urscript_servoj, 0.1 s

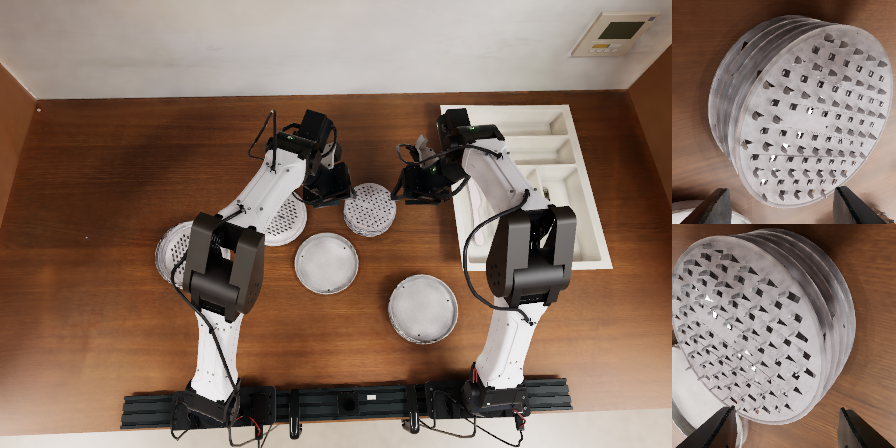R joints 5 124 98 -63 -31 4, 414 -129 91, -3 52 -86, 0 -86 -52, 41. L joints -23 127 104 -53 27 -27, 417 -1 94, 0 -51 -86, 3 -86 51, 41. Camera 35 45 931, 36 -3 -93, -3 -100 2
servoj([0.0791, 2.1704, 1.7168, -1.0936, -0.5398, 0.0667]) # right
rq_move(143) # right
servoj([-0.4003, 2.2142, 1.8122, -0.9322, 0.4779, -0.4642]) # left
rq_move(142) # left

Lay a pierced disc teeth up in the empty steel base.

servoj([0.0819, 2.1764, 1.7146, -1.0851, -0.5374, 0.0709]) # right
rq_move(142) # right
servoj([-0.4007, 2.2189, 1.8059, -0.9246, 0.4760, -0.4633]) # left
